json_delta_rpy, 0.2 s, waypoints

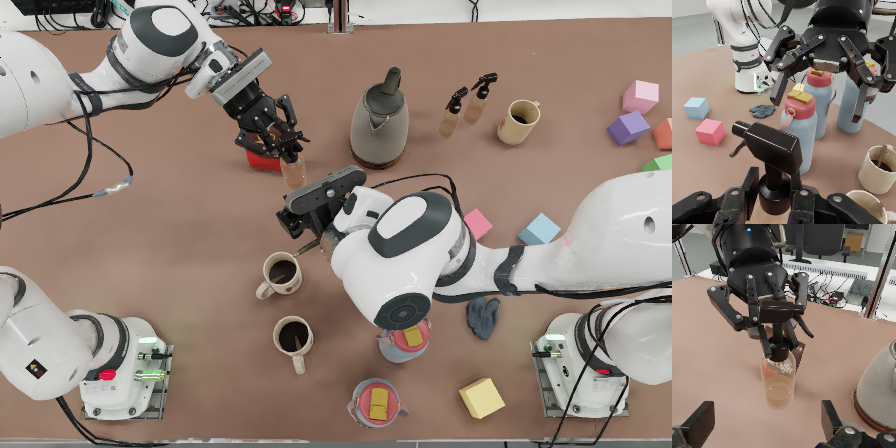R 252 70 335, 74 39 -55, 46 -89 0, 86. L 336 109 326, -57 -64 -52, -74 67 0, 27. Camera -89 8 1036, 36 2 -93, -1 -100 -2

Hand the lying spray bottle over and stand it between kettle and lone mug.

{"right": {"position": {"x": -0.1, "y": -0.3, "z": -0.3}, "rotation": {"roll": 0.2, "pitch": 0.0, "yaw": 0.1}}, "left": {"position": {"x": -3.8, "y": 5.3, "z": 16.0}, "rotation": {"roll": -0.8, "pitch": 0.7, "yaw": -0.8}, "grip": 0.00}}
